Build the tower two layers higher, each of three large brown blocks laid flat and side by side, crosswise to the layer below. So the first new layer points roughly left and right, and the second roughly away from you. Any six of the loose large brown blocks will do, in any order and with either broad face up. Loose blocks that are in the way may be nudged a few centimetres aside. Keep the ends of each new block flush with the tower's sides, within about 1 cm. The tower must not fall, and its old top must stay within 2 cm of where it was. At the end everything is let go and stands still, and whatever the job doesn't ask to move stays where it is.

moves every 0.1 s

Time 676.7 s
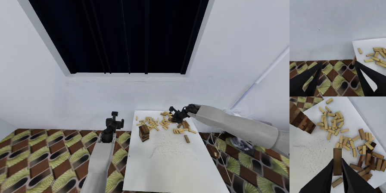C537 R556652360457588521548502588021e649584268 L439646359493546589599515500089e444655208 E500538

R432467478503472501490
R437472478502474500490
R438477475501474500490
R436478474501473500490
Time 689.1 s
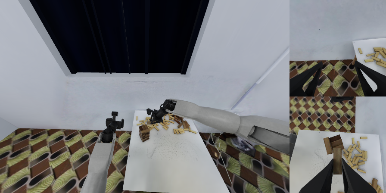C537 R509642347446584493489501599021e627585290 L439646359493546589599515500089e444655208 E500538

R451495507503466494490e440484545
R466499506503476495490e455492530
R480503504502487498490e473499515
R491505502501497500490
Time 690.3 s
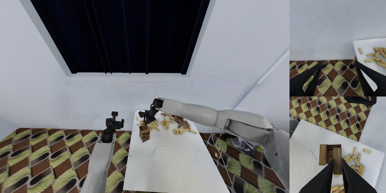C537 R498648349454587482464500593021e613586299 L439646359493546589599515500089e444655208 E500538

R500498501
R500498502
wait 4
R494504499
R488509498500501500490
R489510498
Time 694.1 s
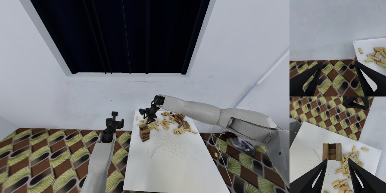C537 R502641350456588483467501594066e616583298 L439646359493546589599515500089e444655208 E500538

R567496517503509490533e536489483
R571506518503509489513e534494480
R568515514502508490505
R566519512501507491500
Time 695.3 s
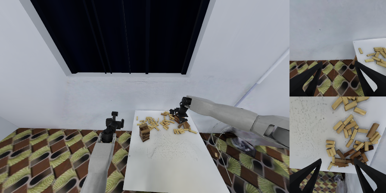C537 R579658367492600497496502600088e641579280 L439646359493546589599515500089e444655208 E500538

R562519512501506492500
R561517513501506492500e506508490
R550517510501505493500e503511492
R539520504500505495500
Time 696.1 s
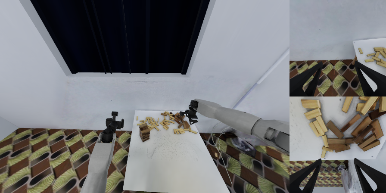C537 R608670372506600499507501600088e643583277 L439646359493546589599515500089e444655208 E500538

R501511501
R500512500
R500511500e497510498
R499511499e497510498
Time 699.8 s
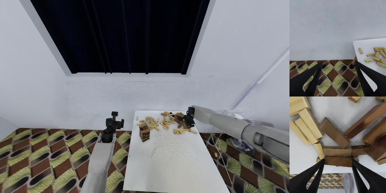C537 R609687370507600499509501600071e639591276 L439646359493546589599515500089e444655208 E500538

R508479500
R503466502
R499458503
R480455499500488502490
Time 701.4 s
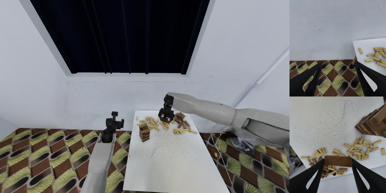C537 R538644352500599483406506534071e623579295 L439646359493546589599515500089e444655208 E500538

R431481483494468501490e450484534
R431486484494467499490e443480535
R434485488494466498490
R440488490495472498490e440483527
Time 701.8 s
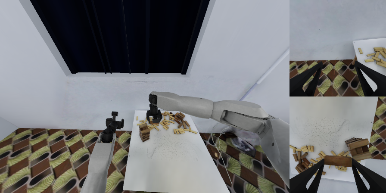C537 R515640345509597476401508493071e604575306 L439646359493546589599515500089e444655208 E500538

R444495488496477498490e443483522
R458500491497481497490e453484516
R470500495498485497490
R484502499499491498490
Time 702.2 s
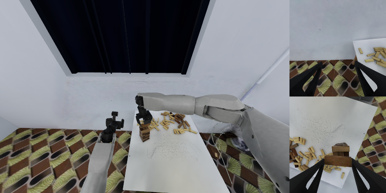C537 R499641341518595474406510468071e588571312 L439646359493546589599515500089e444655208 E500538

R494505501500496499490
R500508501e496495502
R500508501e497495501
R501508502
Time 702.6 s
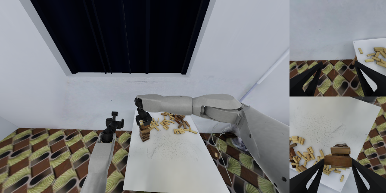C537 R500645341520594474407511466071e586571312 L439646359493546589599515500089e444655208 E500538

R498504503
R498507501
R499508501
R499506500
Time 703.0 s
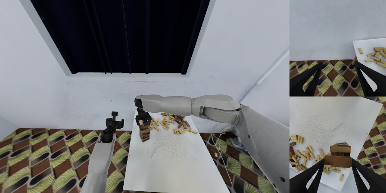C537 R499647342520595475407511466071e585572312 L439646359493546589599515500089e444655208 E500538

R499502500
R500500500
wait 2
R499502501500499500490
R498505500500498500490
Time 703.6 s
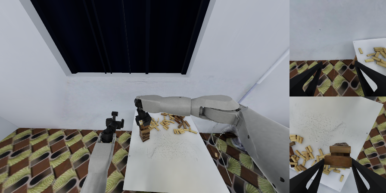C537 R499648342520595475407511465071e585572312 L439646359493546589599515500089e444655208 E500538

R498505499
R497507498500498500490
R498508499
R498507499500498500490
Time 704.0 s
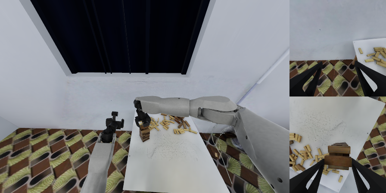C537 R498650342521595475408511463071e583574312 L439646359493546589599515500089e444655208 E500538

R499507499
R500507500
R500506500
R500507499
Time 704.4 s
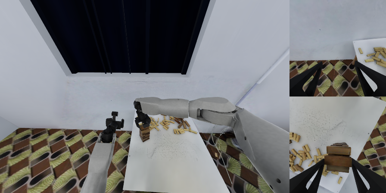C537 R498652342521595476408510462071e583575312 L439646359493546589599515500089e444655208 E500538

R500508500
R500507500
R500504499500500500520
R499501499500500500520
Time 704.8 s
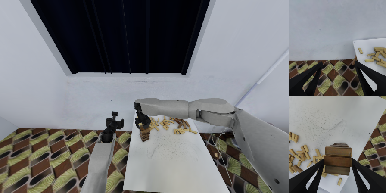C537 R498654342521595475408510462079e583576312 L439646359493546589599515500089e444655208 E500538

R500500500500500500518
hold
hold
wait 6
R501495501498500505500
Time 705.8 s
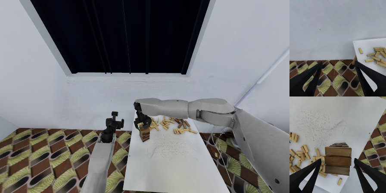C537 R498654342520595475408509462089e583576312 L439646359493546589599515500089e444655208 E500538

R502491501496500511500
R505485503497501508500
R509482504
R509474503
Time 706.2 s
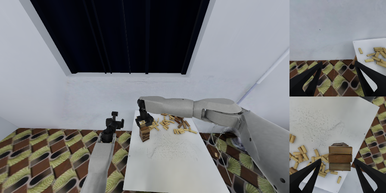C537 R500650342512595471407500463089e589575311 L439646359493546589599515500089e444655208 E500538

R506466502
R527470511504503501467
R549479518507507502467
R567496521508510501481
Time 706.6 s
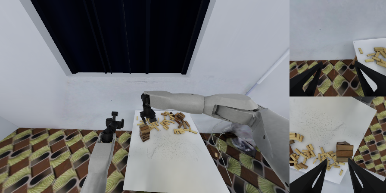C537 R509639345508597477406499465055e599569309 L439646359493546589599515500089e444655208 E500538

R573508520508511501500
R572517516507510501500e557516471
R569521513505508501500e552519469
R568525513505508501500
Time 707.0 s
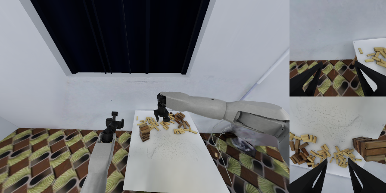C537 R535645353505599486403501477055e620573299 L439646359493546589599515500089e444655208 E500538

R566526512505508500500
R563525512505508500500
R560523512505508501500
R561522513506508501500
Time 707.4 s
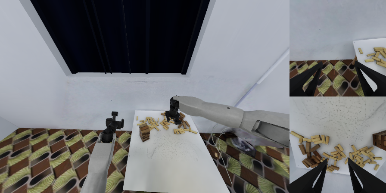C537 R558654358502600494401502487055e634578287 L439646359493546589599515500089e444655208 E500538

R562524512506508501500e528513469
R565525512505508500500
R566527511505508500500
R561525511505507500500
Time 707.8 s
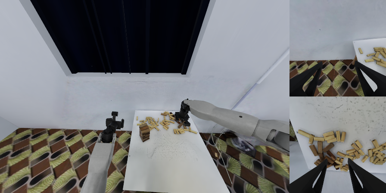C537 R582663364501600504400501497055e643582277 L439646359493546589599515500089e444655208 E500538

R557523510504507500500
R546519509504506500500e511497488
R537517507503505500500e508495492
R527514506503504499500
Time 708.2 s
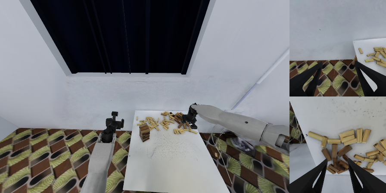C537 R600673366502600507400501504055e647582271 L439646359493546589599515500089e444655208 E500538

R516509508504504500500
R509510505
R506512500
R504512499
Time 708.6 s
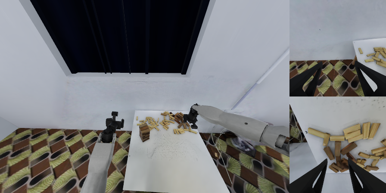C537 R603675368501599511400500507055e647583271 L439646359493546589599515500089e444655208 E500538

R501511499
R499510500
R499510500
R500511500
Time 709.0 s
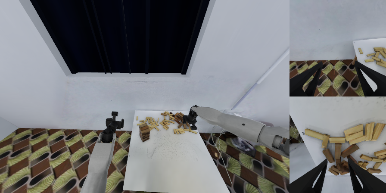C537 R603679369501599511400500507055e646585271 L439646359493546589599515500089e444655208 E500538

R500511500
R500511499
R500511499
R500507500
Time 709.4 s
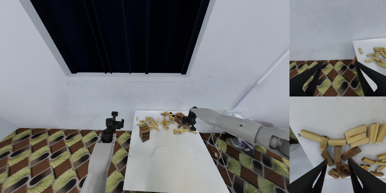C537 R603682368501599511400500507055e645586272 L439646359493546589599515500089e444655208 E500538

R500503500
hold
hold
hold
R500503501500502500480
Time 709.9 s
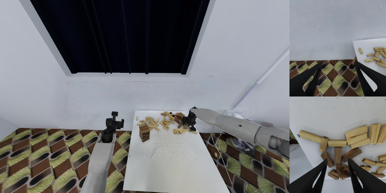C537 R603683368501599511400500507050e645587272 L439646359493546589599515500089e444655208 E500538

R500506501500504500480
R499506500499503500490
R499507498
R500507500
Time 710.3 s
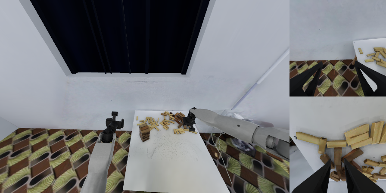C537 R603685369501599510401500510034e644588272 L439646359493546589599515500089e444655208 E500538

R501506500
R500507499
R499508499
R500507499
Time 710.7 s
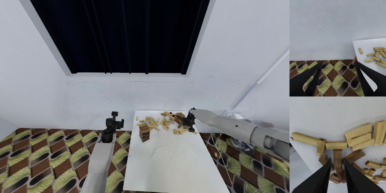C537 R603687369501599510401500510034e643589273 L439646359493546589599515500089e444655208 E500538

R500508499
R500508499
R501507499
R500505499500500500466
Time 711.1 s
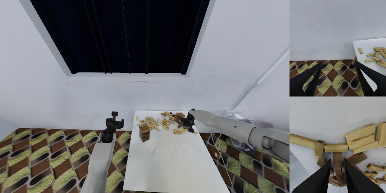C537 R603690369501599510401500510028e643590273 L439646359493546589599515500089e444655208 E500538

R500503499500500500466
R500501500500500500479
R500501500500500500479
R500501499500500500479
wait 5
R504497499
R507492499500501500490
R507485499
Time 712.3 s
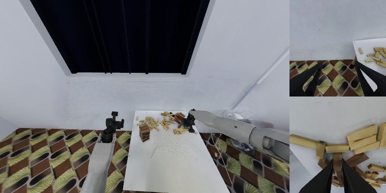C537 R604689368502599510401500511021e643589272 L439646359493546589599515500089e444655208 E500538

R508478500
R504469501
R500460504
R483453502502497501490
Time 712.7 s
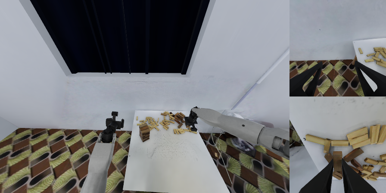C537 R604679366502600509401501511021e647585271 L439646359493546589599515500089e444655208 E500538

R468450497501494500490
R452457491500493501490
R444462491501493501490
R440467490501492501490
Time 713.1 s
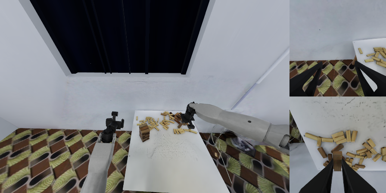C537 R587664362502600509400501503021e647581272 L439646359493546589599515500089e444655208 E500538

R438468489501491501490
R439468489501491501490
R439467489501491501490
R440468489501491500490
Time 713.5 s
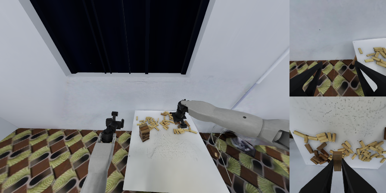C537 R564653357500600510400501492021e642579279 L439646359493546589599515500089e444655208 E500538

R439468489501491500490
R439468489501492501490
R439470488501492501490
R438473488501492500490
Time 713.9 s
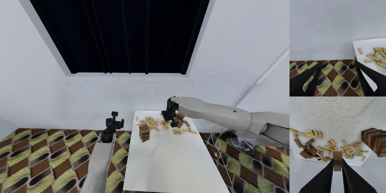C537 R541643352499599510402500482021e633577289 L439646359493546589599515500089e444655208 E500538

R436476487501491500490
R436482486501491501490
R438488485500491500490
R450495488500493500490
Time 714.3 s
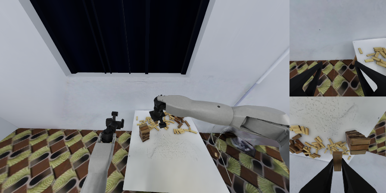C537 R517637346497599510404500470021e619577299 L439646359493546589599515500089e444655208 E500538

R457498490500494500490
R471500494500496500490
R479503497500497499490
R487505498
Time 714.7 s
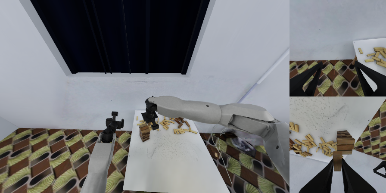C537 R505638344496599510406500465021e610578303 L439646359493546589599515500089e444655208 E500538

R492506499501498500490
R496507500
R499509499
R500510500
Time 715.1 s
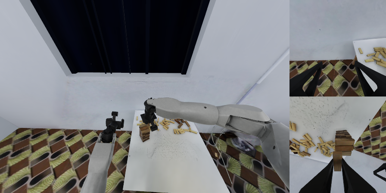C537 R504641344496599511407500464021e609579303 L439646359493546589599515500089e444655208 E500538

R500510500
R500509500
R499509500
R499505500e498508498
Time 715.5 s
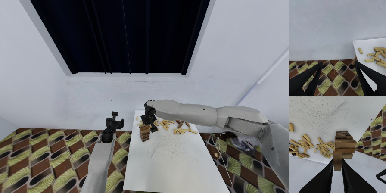C537 R504644344496599511406500465021e608581302 L439646359493546589599515500089e444655208 E500538

Re498506499
hold
hold
R500498501
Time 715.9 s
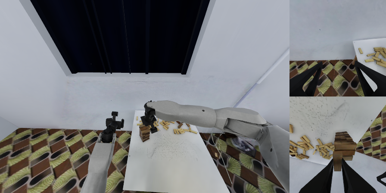C537 R504646343496599510407500465021e608583302 L439646359493546589599515500089e444655208 E500538

R500498501
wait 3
R502503498
R504507495500501500490
R504510496
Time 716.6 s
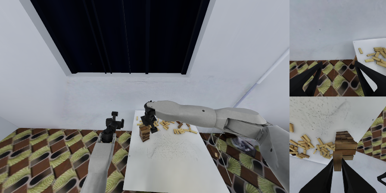C537 R504646344496599511407500464021e608584302 L439646359493546589599515500089e444655208 E500538

R503512497
R502512499
R501512499
R501508499
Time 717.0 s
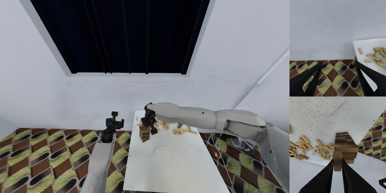C537 R505649343496599511407500464021e609585301 L439646359493546589599515500089e444655208 E500538

R501505499
R501502499
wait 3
R501502499
R501504498
R501504498
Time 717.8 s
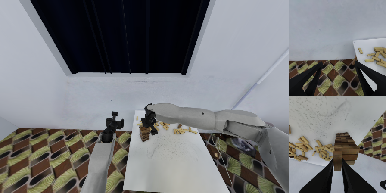C537 R505650343496599511407500464021e609586301 L439646359493546589599515500089e444655208 E500538

R502505497
R502503498500500500522
R502501500500500500522
R501500500500500500519
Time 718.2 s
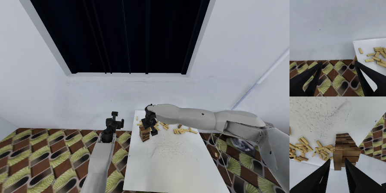C537 R505651342496599511406500465040e609586300 L439646359493546589599515500089e444655208 E500538

hold
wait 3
R502496501
R504491502
R503484502
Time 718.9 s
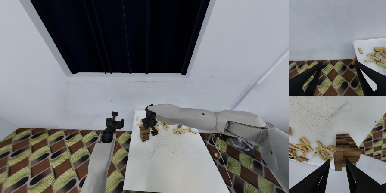C537 R506651342496599510406500465041e610586300 L439646359493546589599515500089e444655208 E500538

R503478501e502493502
R505468504e505487503
R509464505
R531472513501501499515
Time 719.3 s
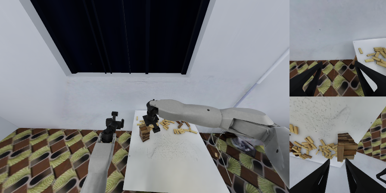C537 R509640342496599510407500464045e614582300 L439646359493546589599515500089e444655208 E500538

R549481520502503500515
R563497522502504500508
R568508523502504500500
R567518519501503500500
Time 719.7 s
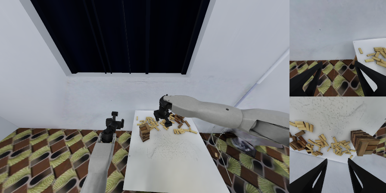C537 R531638351496599514406500467055e629578292 L439646359493546589599515500089e444655208 E500538

R564523517500503500500e536498472
R564525517500503500500e531496474
R563524518501503499500
R562521521502504500500
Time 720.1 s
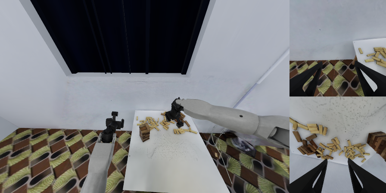C537 R555648358495599515405500470055e640578281 L439646359493546589599515500089e444655208 E500538

R561522520502504500500
R563528515500503500500e519497480
R563528515500503500500e516493484
R564524518501503499500
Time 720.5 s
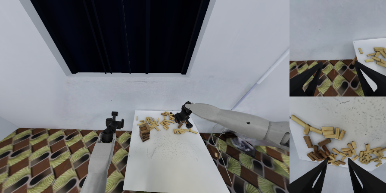C537 R579660364495599516404500472055e647578274 L439646359493546589599515500089e444655208 E500538

R561516524502504499500
R558518521501504500500
R557521518501503500500
R546519515
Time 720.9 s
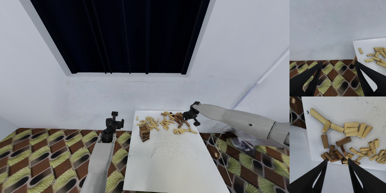C537 R602666373495598519403500476055e650577271 L439646359493546589599515500089e444655208 E500538

R538519510
R525519505500502500500
R516517505
R506514503
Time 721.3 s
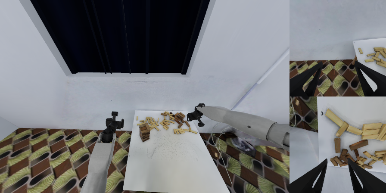C537 R613673375496598519402500479055e650578270 L439646359493546589599515500089e444655208 E500538

R501513502
R498511501
R499511501
R499511500
